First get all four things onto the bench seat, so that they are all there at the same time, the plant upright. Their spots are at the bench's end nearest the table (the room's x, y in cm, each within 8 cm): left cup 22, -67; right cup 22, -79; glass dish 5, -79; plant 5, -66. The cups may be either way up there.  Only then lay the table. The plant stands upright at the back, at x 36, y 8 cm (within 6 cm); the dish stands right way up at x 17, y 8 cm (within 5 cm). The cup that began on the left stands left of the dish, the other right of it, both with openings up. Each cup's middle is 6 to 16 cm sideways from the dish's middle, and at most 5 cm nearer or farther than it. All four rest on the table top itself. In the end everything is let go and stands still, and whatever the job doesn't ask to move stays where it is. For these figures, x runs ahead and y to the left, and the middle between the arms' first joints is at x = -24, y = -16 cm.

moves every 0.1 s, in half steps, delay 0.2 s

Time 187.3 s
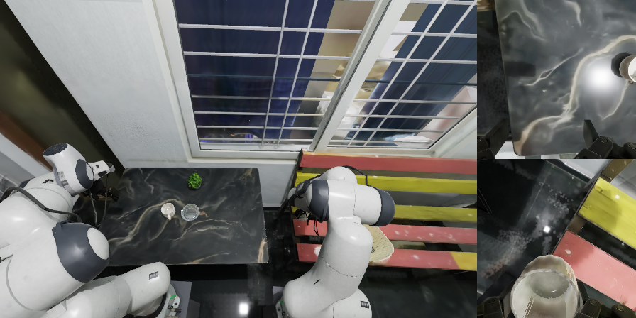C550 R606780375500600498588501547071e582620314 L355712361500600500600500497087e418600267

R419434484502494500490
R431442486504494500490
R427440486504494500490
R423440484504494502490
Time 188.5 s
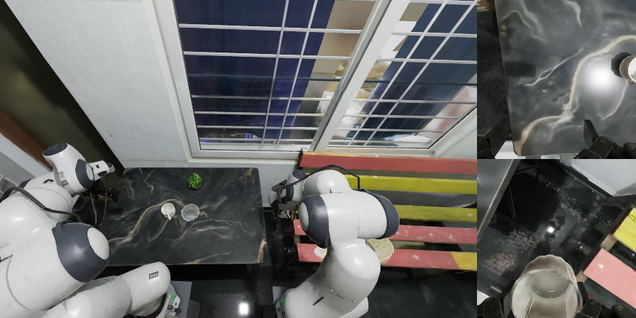C550 R573764374501600497585501553071e571610299 L355712361500600500600500497087e418600267

R409450487504492502490
R423456486504492502490
R419458488504492504490
R417462490504492504490
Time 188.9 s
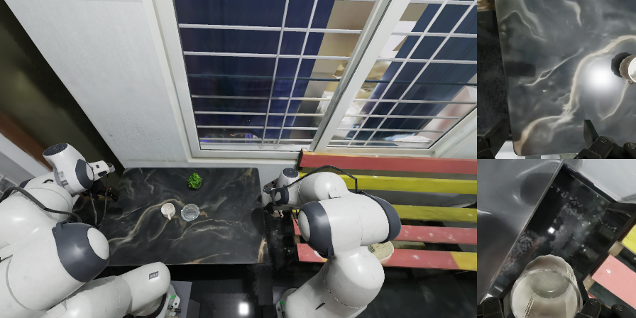C550 R564760373501600498584500555071e569608296 L355712361500600500600500497087e418600267

R409462491504492502490
R424466494504494502490
R418468496504494502490
R414468501504492502490
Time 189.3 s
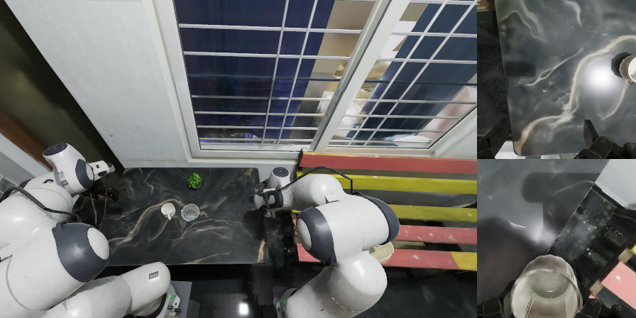C550 R552758371501600498582501557071e567607293 L355712361500600500600500497087e418600267

R406468503504492502490
R420472504504492502490
R416474504504492502490
R414478505504492502490
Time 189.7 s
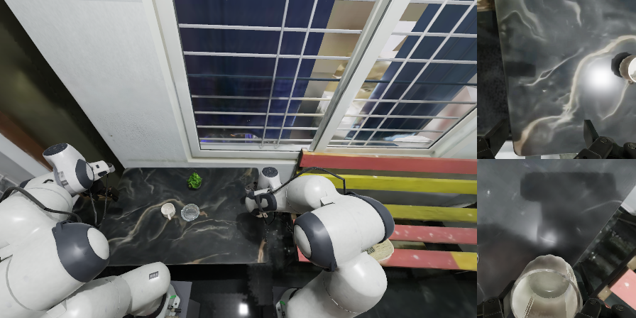C550 R540756370501600498581501559071e564607292 L355712361500600500600500497087e418600267

R406480505504492502490
R418484506502494502490
R414488509502494502490
R410492511502492502490
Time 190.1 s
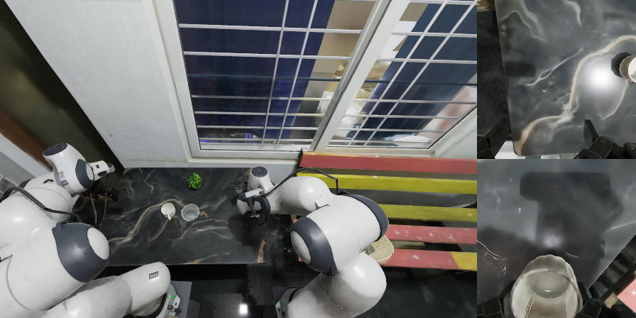C550 R528754369501600499579500561071e562607291 L355712361500600500600500497087e418600267

R402492511502492502490
R416492510502492502490
R412492509502492502490
R408490509502492502490
